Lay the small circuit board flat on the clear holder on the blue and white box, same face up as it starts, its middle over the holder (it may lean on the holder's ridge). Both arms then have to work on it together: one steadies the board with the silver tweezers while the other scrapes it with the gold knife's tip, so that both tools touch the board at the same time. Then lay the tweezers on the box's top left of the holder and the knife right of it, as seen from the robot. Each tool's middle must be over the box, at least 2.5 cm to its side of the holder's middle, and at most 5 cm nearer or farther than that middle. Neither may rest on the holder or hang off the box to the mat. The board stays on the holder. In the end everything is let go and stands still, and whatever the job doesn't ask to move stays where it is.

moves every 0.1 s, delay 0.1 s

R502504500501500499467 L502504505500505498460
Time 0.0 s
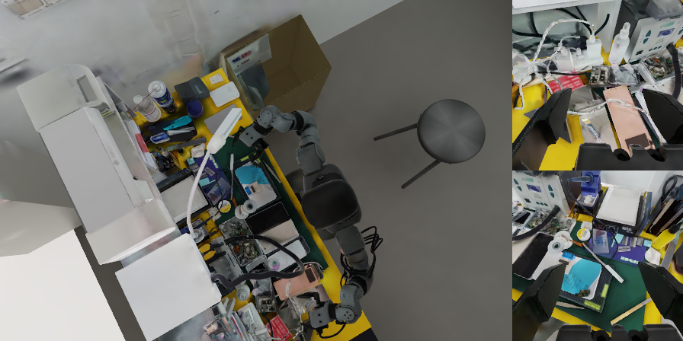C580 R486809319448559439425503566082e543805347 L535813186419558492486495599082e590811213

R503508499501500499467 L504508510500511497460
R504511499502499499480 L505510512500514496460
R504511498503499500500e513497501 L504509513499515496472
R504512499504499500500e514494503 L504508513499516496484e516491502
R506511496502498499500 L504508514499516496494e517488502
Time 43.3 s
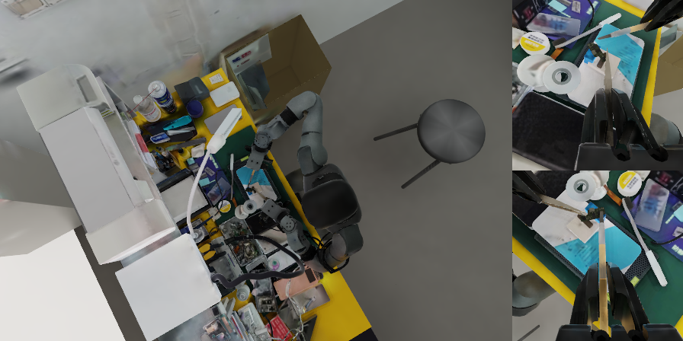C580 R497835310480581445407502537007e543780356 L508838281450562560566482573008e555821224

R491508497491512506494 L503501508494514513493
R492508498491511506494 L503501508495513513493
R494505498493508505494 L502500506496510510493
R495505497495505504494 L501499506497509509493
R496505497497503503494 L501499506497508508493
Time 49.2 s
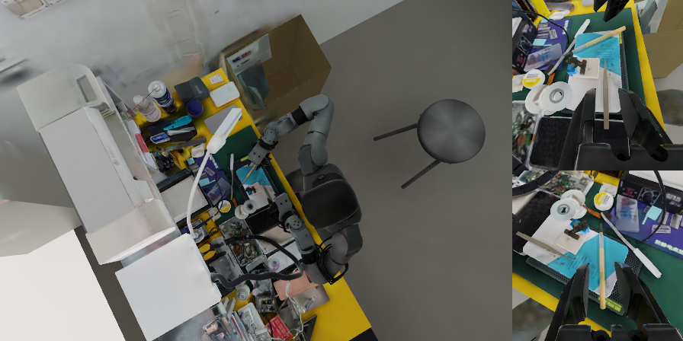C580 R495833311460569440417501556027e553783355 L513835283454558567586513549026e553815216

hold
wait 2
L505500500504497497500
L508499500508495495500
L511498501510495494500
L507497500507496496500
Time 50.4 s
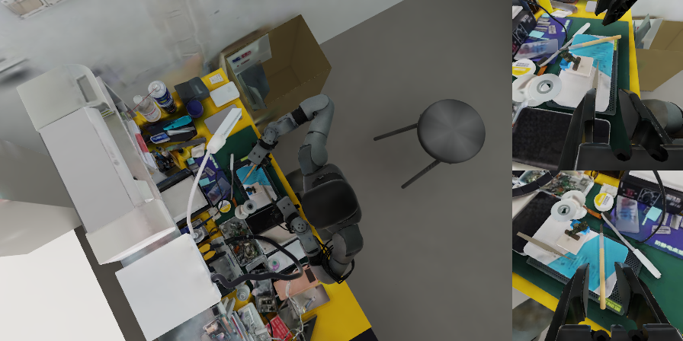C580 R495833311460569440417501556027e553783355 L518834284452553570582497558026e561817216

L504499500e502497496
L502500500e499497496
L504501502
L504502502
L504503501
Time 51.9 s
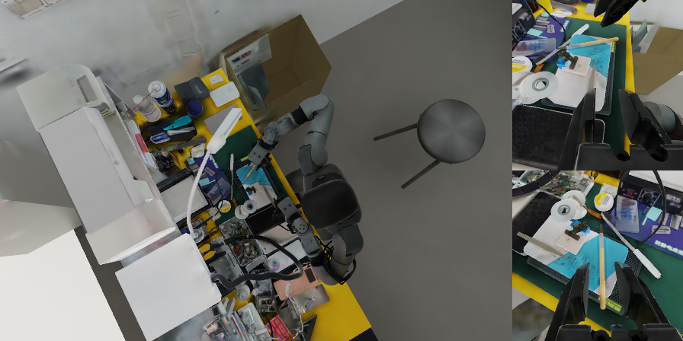C580 R495833311460569440417501556027e553783355 L519834284452551572581493559026e562817215

hold
hold
hold
hold
hold
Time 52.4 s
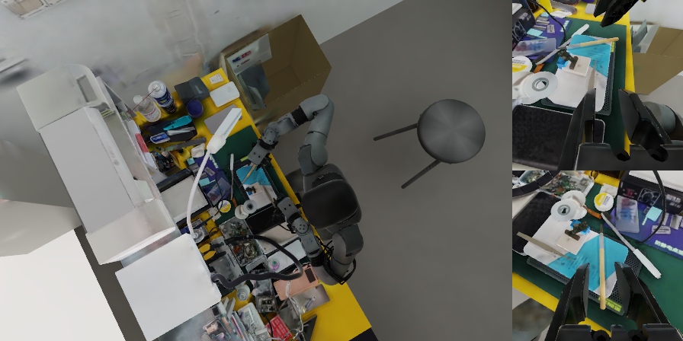C580 R495833311460569440417501556027e553783355 L519834284452551572581493559026e562817215

done
